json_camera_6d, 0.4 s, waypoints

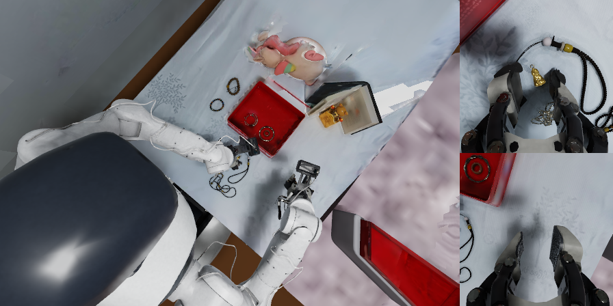R 253 93 944, 21 -47 86, 94 33 -5, 36. L 33 20 1094, 34 2 94, 27 96 -12, 32. Camera 1102, 0 -13 -99
{"right": {"position": [0.253, 0.093, 0.944], "rotation": [0.262, -0.818, -0.512, 0.943, 0.331, -0.045], "gripper": 0.036}, "left": {"position": [0.033, 0.020, 1.094], "rotation": [0.901, -0.296, -0.318, 0.273, 0.955, -0.117], "gripper": 0.032}}

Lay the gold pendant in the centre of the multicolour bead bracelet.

{"right": {"position": [0.254, 0.093, 0.944], "rotation": [0.261, -0.818, -0.513, 0.943, 0.330, -0.047], "gripper": 0.035}, "left": {"position": [0.032, 0.023, 1.096], "rotation": [0.901, -0.302, -0.311, 0.277, 0.953, -0.124], "gripper": 0.016}}
